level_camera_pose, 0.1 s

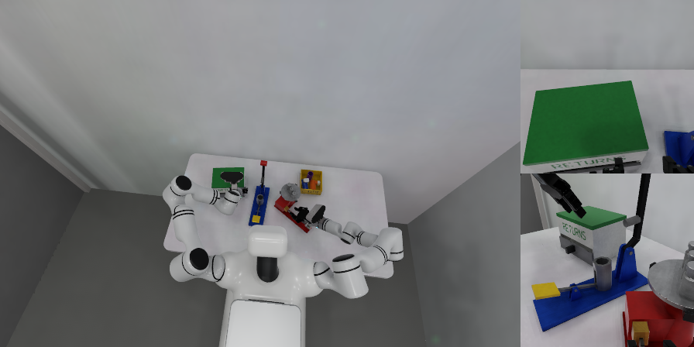R 176 1302 537, -61 57 55, 67 0 74, 31. L -104 1222 629, 3 81 58, 100 0 -6, 47. Camera 1379, 0 86 51, 100 0 0
R544825384439557555567500574031 L474805407503581558600500494047

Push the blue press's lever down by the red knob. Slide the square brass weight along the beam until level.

R544826384439557555567500574032 L480798411505580559600500491048
